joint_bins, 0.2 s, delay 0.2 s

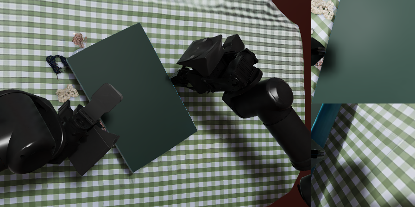R joints -21 -39 45 -100 -149 8 -76, 394 -109 83, -2 38 -93, -69 -67 -26, 0. L joints -42 61 -76 -126 91 52 31, 285 120 79, 19 -36 -91, -71 -69 12, 0. Camera 300 204 867, 3 -31 -95, 0 -95 31

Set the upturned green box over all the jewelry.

124 137 138 125 133 108 129 0 130 141 133 129 105 129 96 0
